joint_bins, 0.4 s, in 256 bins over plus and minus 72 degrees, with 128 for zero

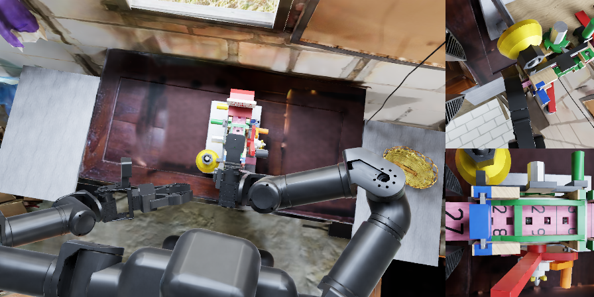R joints -93 -28 114 -133 -151 -19 -76, 311 -11 173, 26 0 -96, 4 -100 1, 55. L joints 1 85 -58 -127 91 -8 -28, 237 110 166, 31 -93 -21, -44 -34 83, 37. Camera 148 -8 1376, 19 3 -98, 16 -99 0

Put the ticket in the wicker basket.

128 128 128 128 128 128 128 118 128 128 128 128 128 128 128 101
